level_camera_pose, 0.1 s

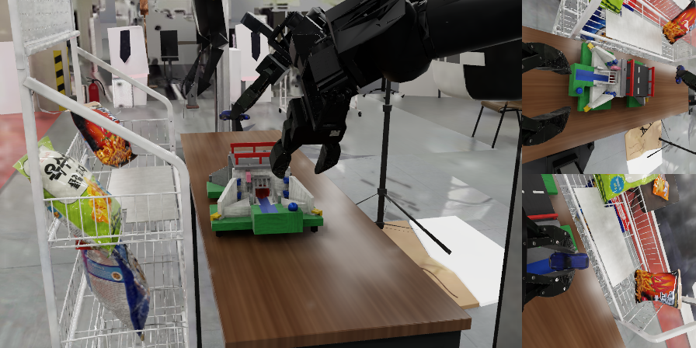R -60 246 1310, -63 77 11, 22 4 97, 31. L 66 276 929, -13 76 63, 98 0 20, 56. Camera 438, 0 29 96, 100 0 0
R485561578437577511522504597031 L517569482487576563598500520056

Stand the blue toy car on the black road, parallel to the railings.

R487561571436577507516504599012
